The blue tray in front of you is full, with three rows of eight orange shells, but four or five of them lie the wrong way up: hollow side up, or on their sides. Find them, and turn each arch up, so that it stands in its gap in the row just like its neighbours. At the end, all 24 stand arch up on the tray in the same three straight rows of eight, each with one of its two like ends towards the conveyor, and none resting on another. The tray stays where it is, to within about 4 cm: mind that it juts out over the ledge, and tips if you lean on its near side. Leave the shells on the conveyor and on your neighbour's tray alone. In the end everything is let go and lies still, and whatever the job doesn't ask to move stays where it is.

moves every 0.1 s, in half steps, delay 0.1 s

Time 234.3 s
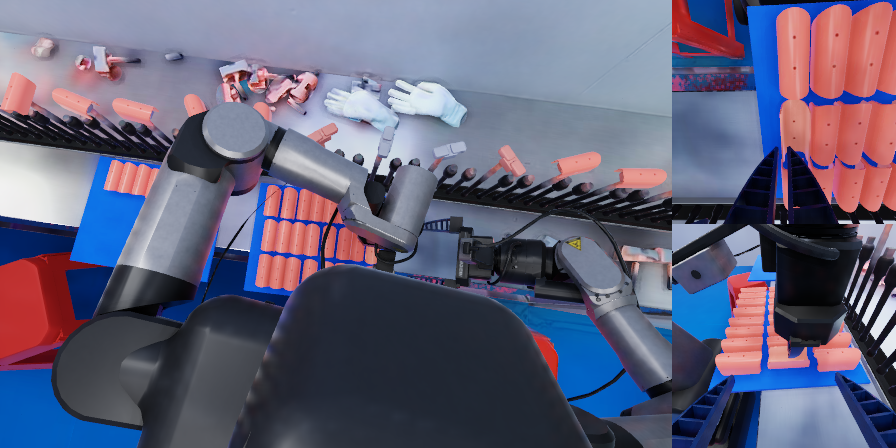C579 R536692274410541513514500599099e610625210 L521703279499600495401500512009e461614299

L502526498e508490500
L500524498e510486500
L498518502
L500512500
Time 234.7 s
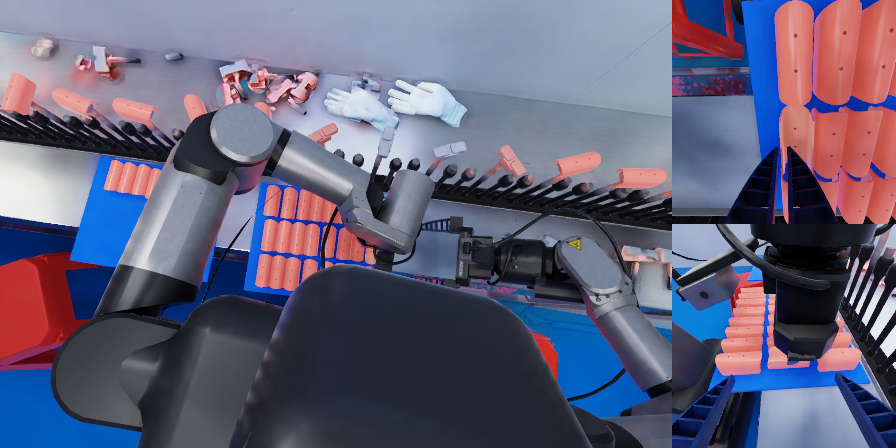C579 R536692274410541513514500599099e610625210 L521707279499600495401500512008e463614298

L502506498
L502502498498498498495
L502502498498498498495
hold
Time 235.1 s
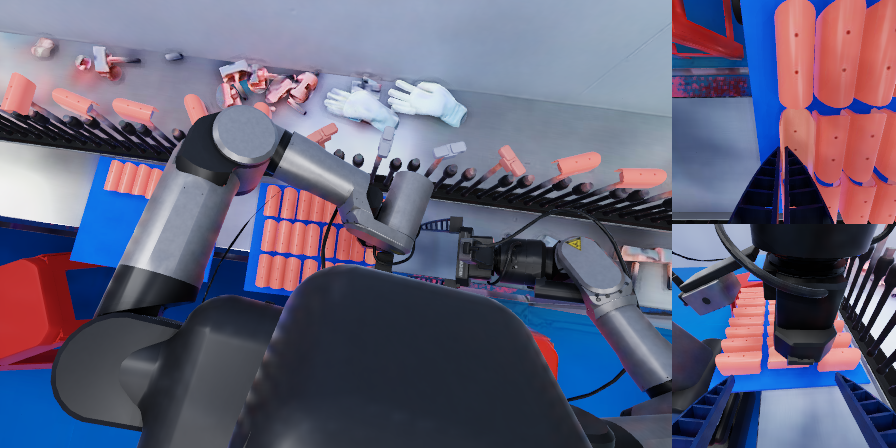C579 R536692274410541513514500599099e610625210 L521708279499600495401500512003e463614298

hold
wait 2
L500490500
L500480500
L500474502e505468505
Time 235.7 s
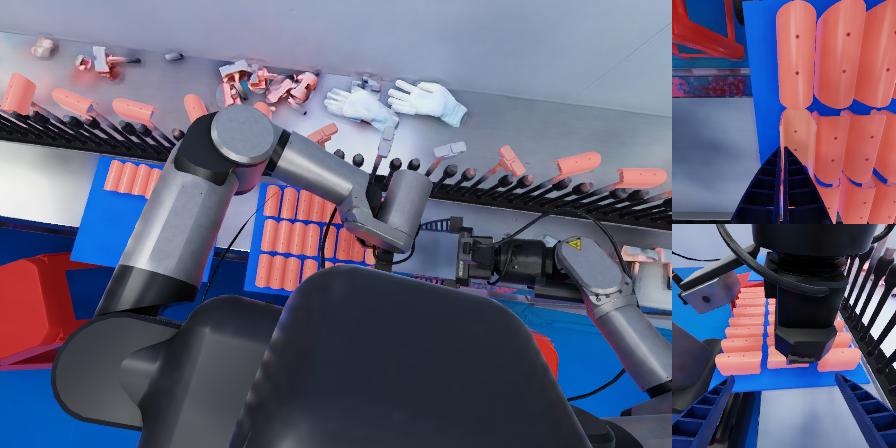C579 R536692274410541513514500599099e610625210 L521708278500600494401500511002e462614298

L500472502e505466505
L499472504
L498474502
L500472502
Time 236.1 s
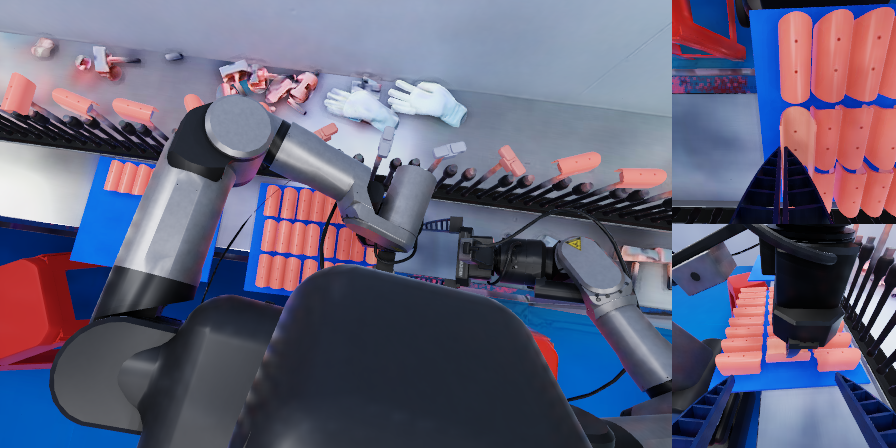C579 R536692274410541513514500599099e610625210 L521703278500600493401500511002e463609299

L498472502
L500482502
L500492502e506482501
Le506486499
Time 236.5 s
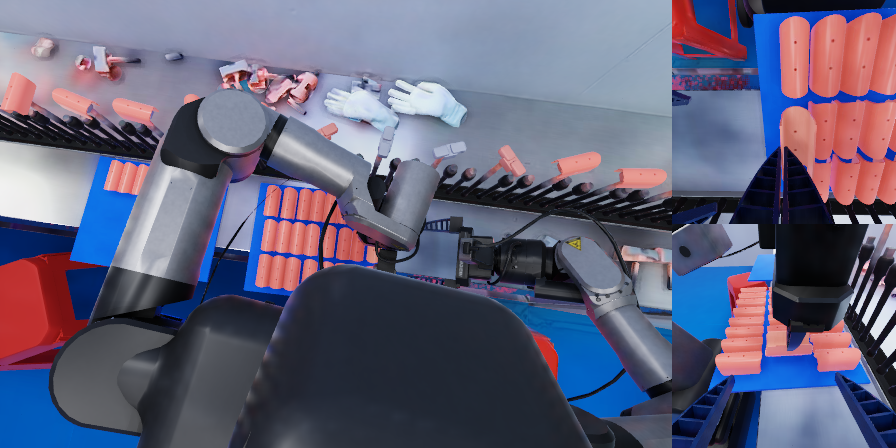C579 R536692274410541513514500599099e610625210 L521699278500600493401501511002e462607300

hold
hold
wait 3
L515498495499502488500e483506506
L555482482495504456500e442524515
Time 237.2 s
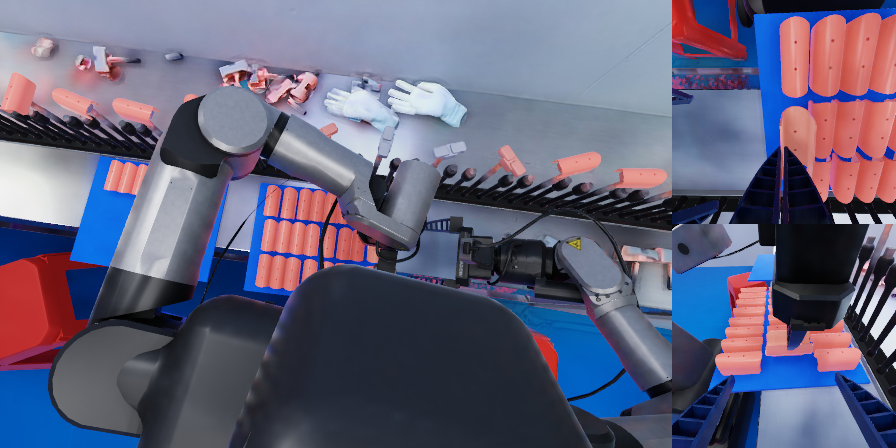C579 R536692274410541513514500599099e610625210 L522698279501600494401502511002e461606300

L582456470490504433500e408538518
L564448472490502443500e419532511
L527472484495500475500e462516504
L507492496499500494500
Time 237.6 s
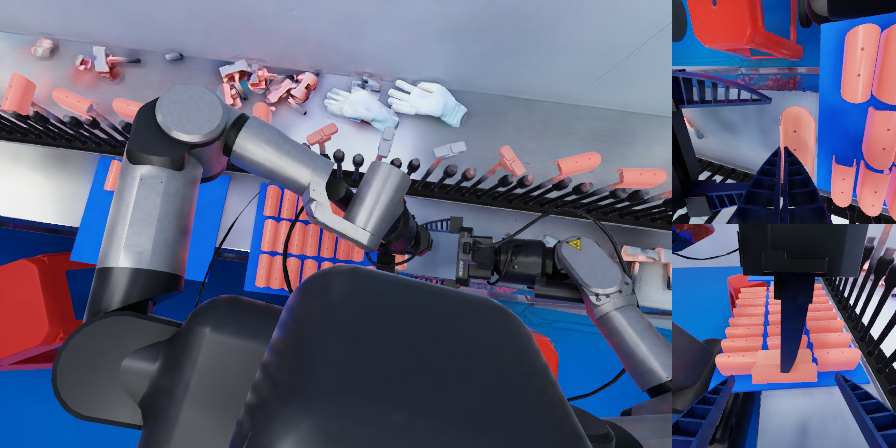C579 R536692274410541513514500599099e610625210 L534691274536593489408537513002e449610302

hold
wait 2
L510494500
L520492498
L528488496
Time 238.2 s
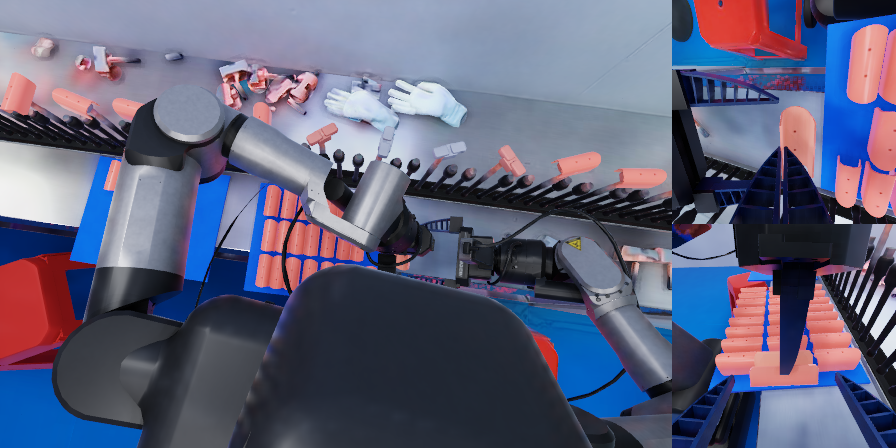C579 R536692274410541513514500599099e610625210 L535690274537592489408538513002e449611302

L528486496
R500500500500500500492 L528486498498500502500
R500500500500500500492 L528488496
R500500500500500500489 L522490497
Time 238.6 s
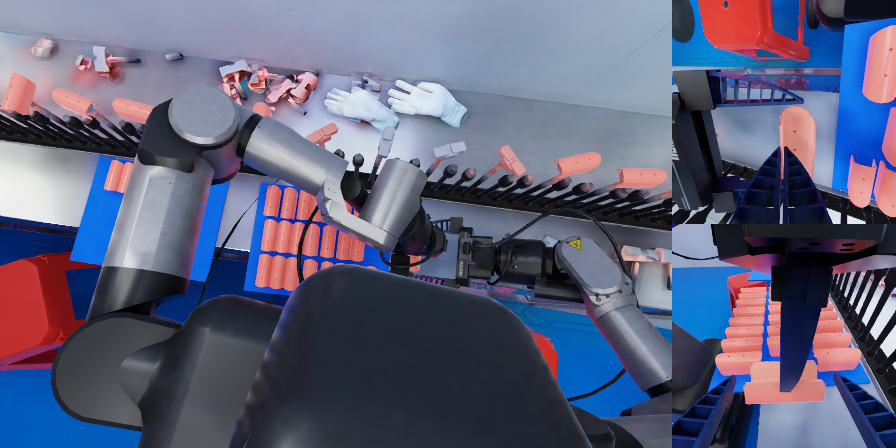C579 R536692274410541513514500599094e610625210 L541688274536593488408537512002e454610302

R500500500500500500493 L514492497
R500500500500500500478 L506496501
R500500500500500500481 L504498499
R500500500500500500490
